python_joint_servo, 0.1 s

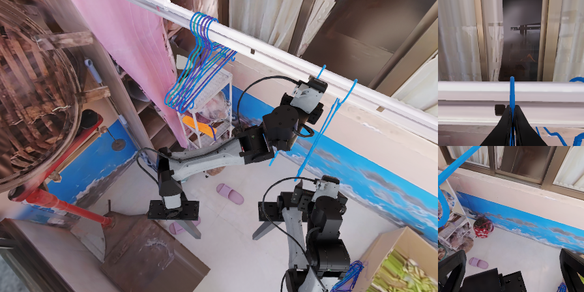R joints 0 5 66 -91 16 3, 25 -277 1312, 84 -28 -47, -27 -96 9, 98. L joints -77 99 107 5 -45 9, 224 -215 1560, 84 -52 16, -52 -85 -1, 5. Camera -199 15 2034, 45 3 -89, 2 -100 -2
right.servo_j([0.001, 0.080, 1.153, -1.588, 0.285, 0.051])
right.gripper.move(0.098)
left.servo_j([-1.339, 1.728, 1.865, 0.087, -0.778, 0.164])
left.gripper.move(0.005)

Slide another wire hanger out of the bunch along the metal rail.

left.servo_j([-1.348, 1.737, 1.878, 0.089, -0.803, 0.180])
left.gripper.move(0.030)
